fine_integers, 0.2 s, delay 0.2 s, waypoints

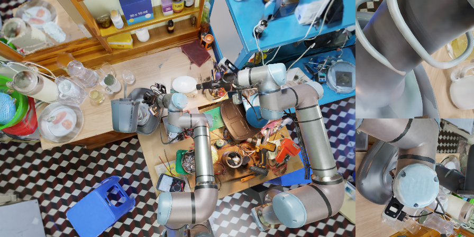R 736 46 428, 31 74 -60, -12 65 75, 34. L 838 327 123, 38 60 -70, 74 25 62, 0. Camera 516 227 1229, 14 -5 -99, -31 -95 0
73567,4643,42815,268,25394,11838,3449,83845,32720,12270,14840,24688,12057,0

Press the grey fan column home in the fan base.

73617,4607,42737,278,25380,11780,3472,84482,33609,11503,14695,25041,11842,1
